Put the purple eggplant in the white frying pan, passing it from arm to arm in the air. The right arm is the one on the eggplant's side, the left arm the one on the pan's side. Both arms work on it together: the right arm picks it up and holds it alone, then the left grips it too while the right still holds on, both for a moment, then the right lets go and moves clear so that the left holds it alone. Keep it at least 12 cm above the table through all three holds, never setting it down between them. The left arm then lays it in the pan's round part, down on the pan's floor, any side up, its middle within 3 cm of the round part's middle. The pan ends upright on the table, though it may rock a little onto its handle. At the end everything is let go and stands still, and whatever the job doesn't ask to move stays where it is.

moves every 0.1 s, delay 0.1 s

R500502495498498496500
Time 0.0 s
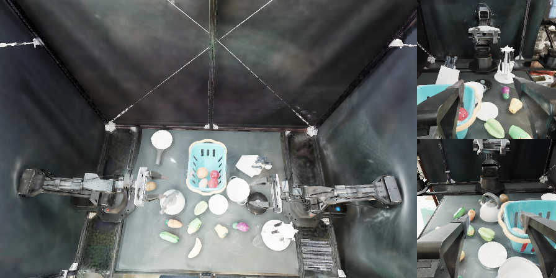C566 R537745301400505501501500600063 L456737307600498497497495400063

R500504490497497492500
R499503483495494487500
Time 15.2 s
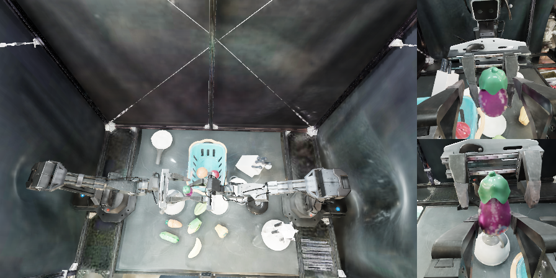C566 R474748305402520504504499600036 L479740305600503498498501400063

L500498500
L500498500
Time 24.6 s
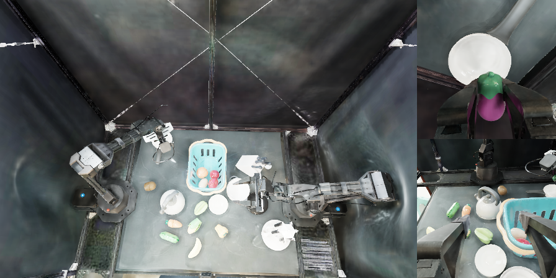C566 R521747303402519503503499600062 L433791386490598514412498452024

hold
L504509500
L508518500501501501490
L509530500
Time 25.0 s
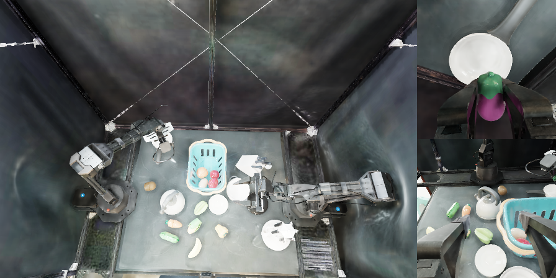C566 R521747303402519503503499600062 L433792387491598516412499452024

L507537498
L505536496
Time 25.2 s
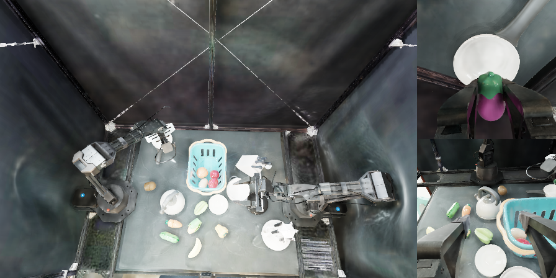C566 R521747303402519503503499600062 L436798388491598517412500453024

L501526496
L499522496
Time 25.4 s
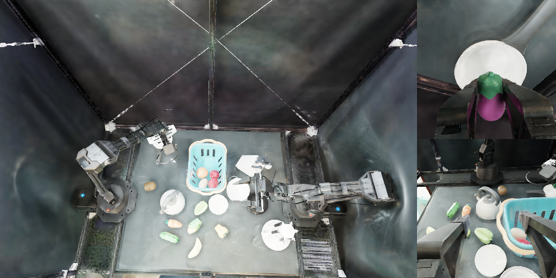C566 R521747303402519503503499600062 L436801388491598517412500453024

L498522496
L498522496
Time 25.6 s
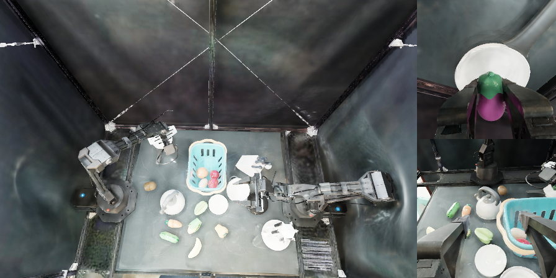C566 R521747303402519503503499600062 L436803388491598517411500454024

L497520496498499501490
L496518496498498501490
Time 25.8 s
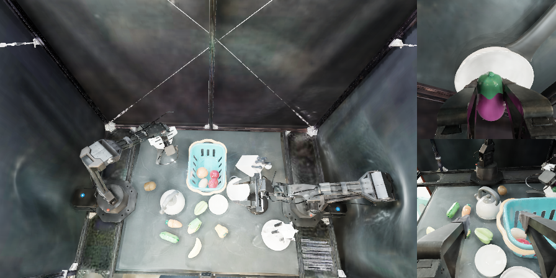C566 R521747303402519503503499600062 L436805388491598517411500454024

L496517496498498501490
L495517496498498501490
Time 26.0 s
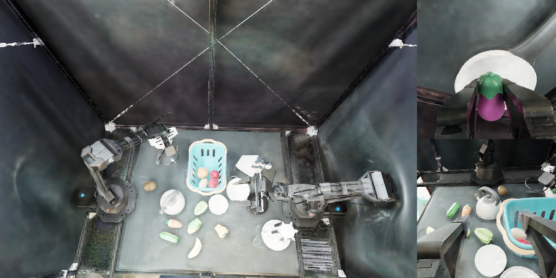C566 R521747303402519503503499600062 L437807388491598517411500453024

L495517496498499502490
L495515496497499502490
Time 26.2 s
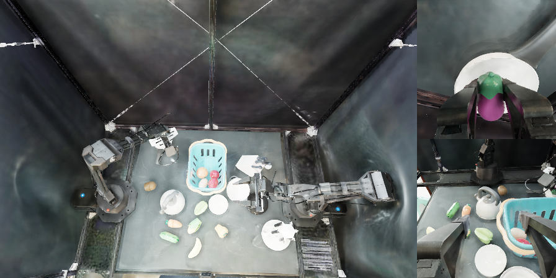C566 R521747303402519503503499600062 L437809388492598517412500453024

L495511496498499502490
L495509496
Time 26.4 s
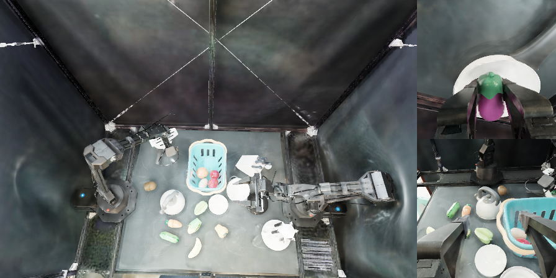C566 R521747303402519503503499600062 L436810388491598516412500453024

L496508496
L496508495
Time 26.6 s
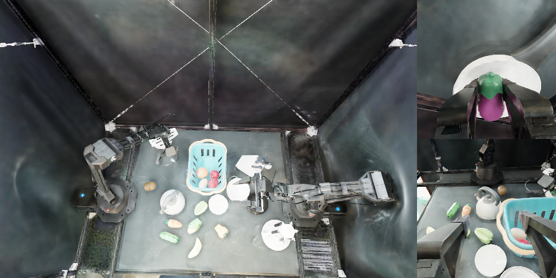C566 R521747303402519503503499600062 L436810388491598516411500453024

L496508495
L497506496
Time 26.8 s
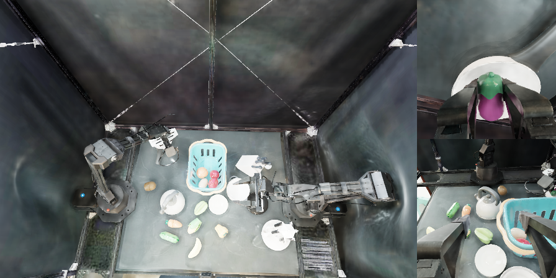C566 R521747303402519503503499600062 L436811388490598516412499453024

L498503498
L499502498
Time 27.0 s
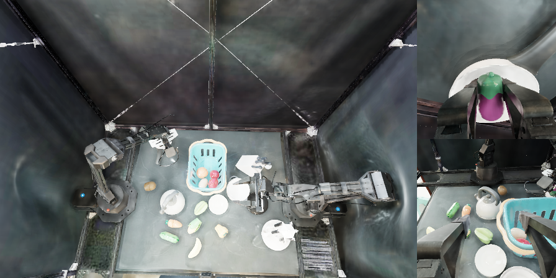C566 R521747303402519503503499600062 L436811388490598515412498453024

hold
hold
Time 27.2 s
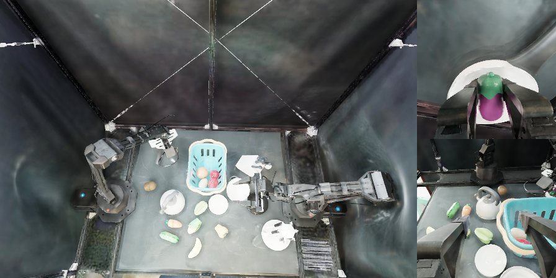C566 R521747303402519503503499600062 L435811387490598515412498453024

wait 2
L500500500499500500524
L500500500500500499524
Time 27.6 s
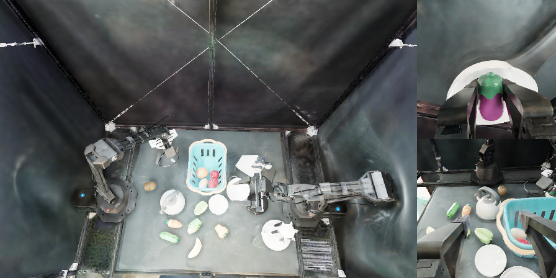C566 R521747303402519503503499600062 L435812387490598515412498453028

L501499501500500499519
L500499501
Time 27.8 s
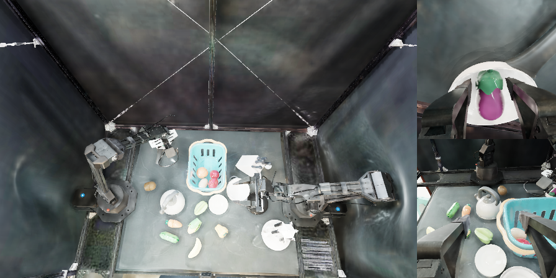C566 R521747303402519503503499600062 L435812387490598515412498453046

hold
hold
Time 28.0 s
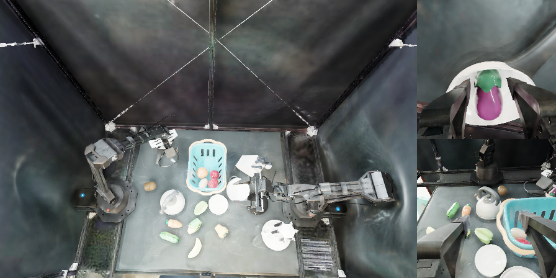C566 R521747303402519503503499600062 L435812387490598514412498452046

hold
L502483498
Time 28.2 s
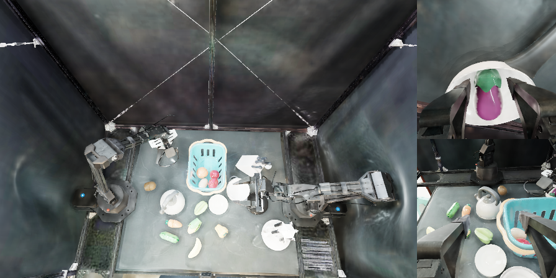C566 R521747303402519503503499600062 L435812387490598514412498452046

L503468496
L506448494
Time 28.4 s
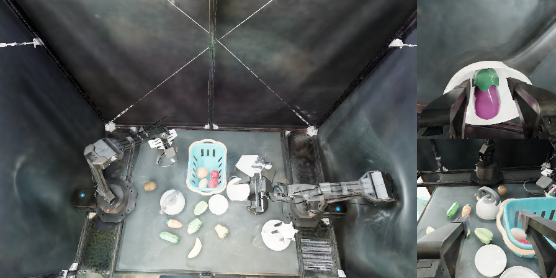C566 R521747303402519503503499600062 L434808386489599513413497452046

L510436493
L511443493
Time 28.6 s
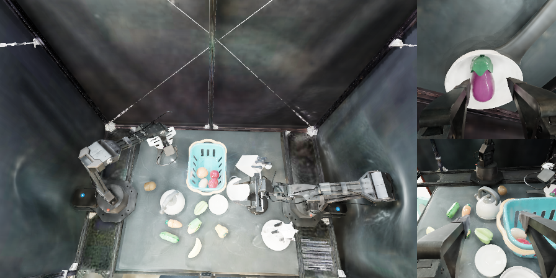C566 R521747303402519503503499600062 L435799385489599513413497451046

L510454494
L507473497
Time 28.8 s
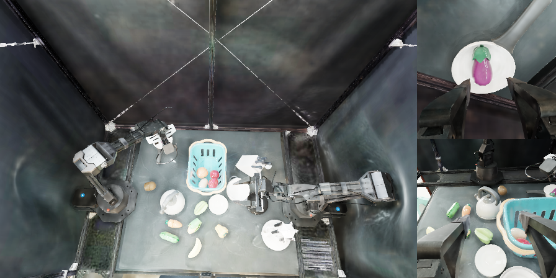C566 R521747303402519503503499600062 L436791384489598513413497451046

L506485499
L505492500
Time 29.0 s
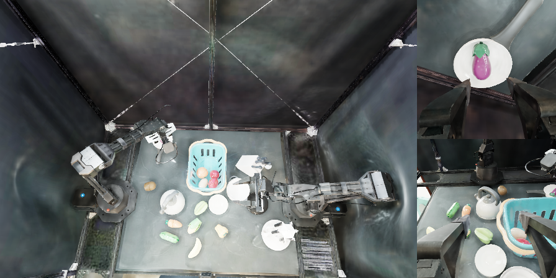C566 R521747303402519503503499600062 L436789384489598513413497451046

L506493501
L506493501
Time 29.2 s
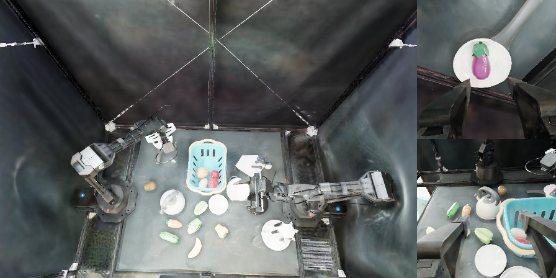C566 R521747303402519503503499600062 L436789384489598513413497451046

L506494501
L505495500
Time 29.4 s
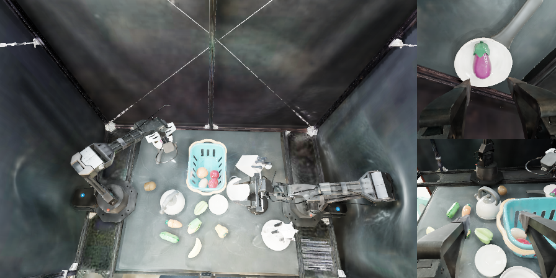C566 R521747303402519503503499600062 L437788384490598514412498452046

L503497501
L501498500
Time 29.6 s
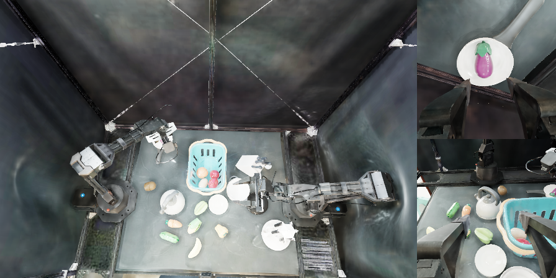C566 R521747303402519503503499600062 L437787384490598514412498452046

hold
hold
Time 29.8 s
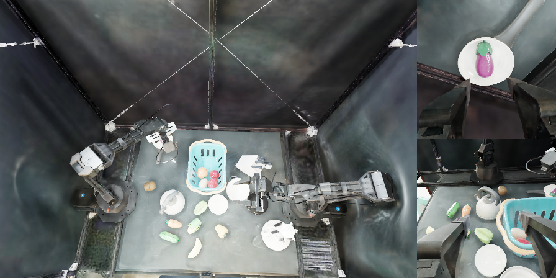C566 R521747303402519503503499600062 L437787384490598515412499452046

hold
hold
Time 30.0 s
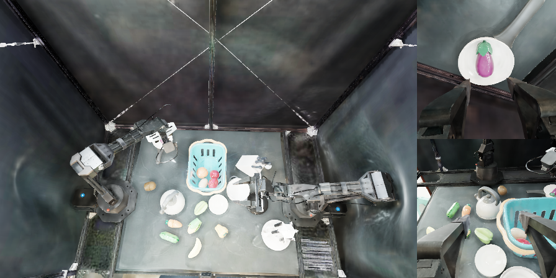C566 R521747303402519503503499600062 L437787384490598515412499452046

hold
hold
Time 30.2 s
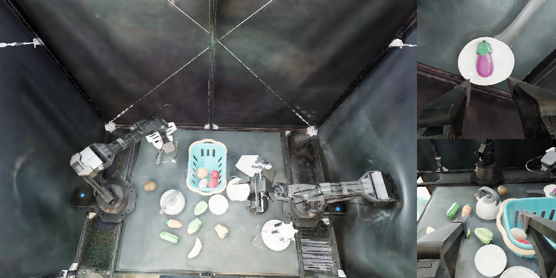C566 R521747303402519503503499600062 L437787384490598515412499452046

hold
hold
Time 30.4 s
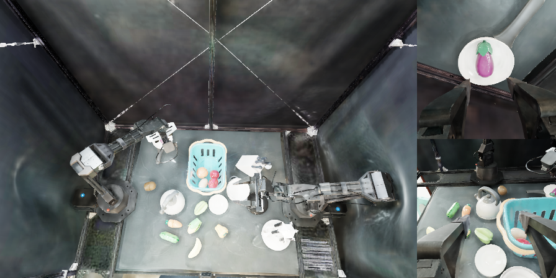C566 R521747303402519503503499600062 L437787384490598515412499452046

hold
hold
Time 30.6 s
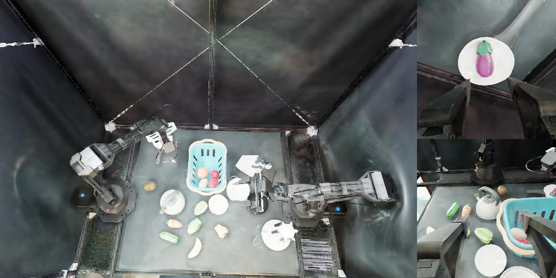C566 R521747303402519503503499600062 L437787384490598515412499452046

hold
hold
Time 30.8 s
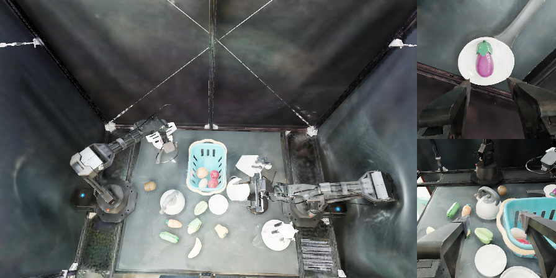C566 R521747303402519503503499600062 L437787384490598515412499452046

hold
hold
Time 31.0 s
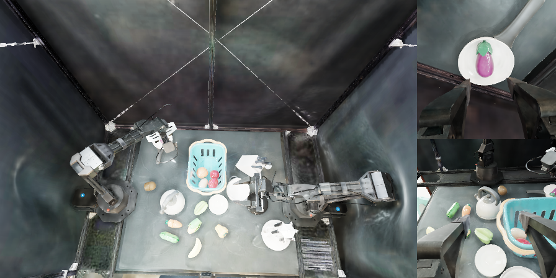C566 R521747303402519503503499600062 L437787384490598515412499452046

done
